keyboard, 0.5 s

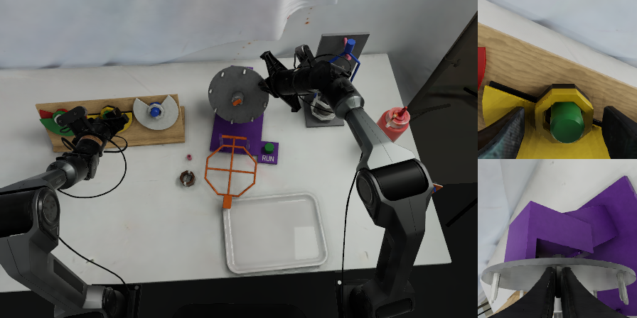R 63 686 527, -53 70 47, 52 71 -47, 5. L -367 760 475, -4 48 87, 90 -36 24, 57. Camera 871, -1 91 42, 100 1 0

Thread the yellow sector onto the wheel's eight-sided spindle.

R> x5 L> w1
